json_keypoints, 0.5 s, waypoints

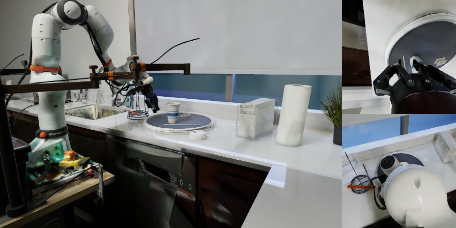R 542 -139 113, 23 -31 -92, 91 39 10, 43. Camera -407 -1067 395, 74 63 -23, 65 -76 -2
{"arm": {"points": [514.1, -102.3, 224.0, 513.6, -151.3, 110.0, 571.0, -126.6, 116.5]}}

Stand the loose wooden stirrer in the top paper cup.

{"arm": {"points": [532.5, -122.8, 195.0, 543.2, -193.4, 93.7, 596.2, -161.1, 95.8]}}
